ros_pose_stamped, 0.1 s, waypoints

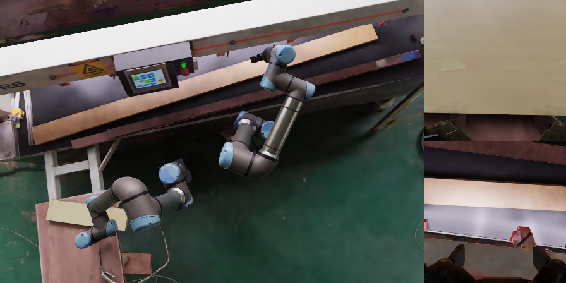R 366 -375 393, 47 -1 -88, 3 100 0, 88. L -153 804 9, 0 -1 -100, -49 -87 0, 88. Camera -140 110 1701, 14 -6 -99, -38 -92 0
right_pose: {position: {x: 0.3659, y: -0.3750, z: 0.3930}, orientation: {x: 0.015, y: 0.971, z: -0.003, w: 0.240}}
right_gripper: {position: 0.0876}
left_pose: {position: {x: -0.1532, y: 0.8042, z: 0.0089}, orientation: {x: 0.967, y: -0.254, z: 0.003, w: 0.002}}
left_gripper: {position: 0.0876}

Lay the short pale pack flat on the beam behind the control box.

left_pose: {position: {x: -0.1455, y: 0.7967, z: 0.0109}, orientation: {x: 0.969, y: -0.249, z: 0.002, w: 0.001}}
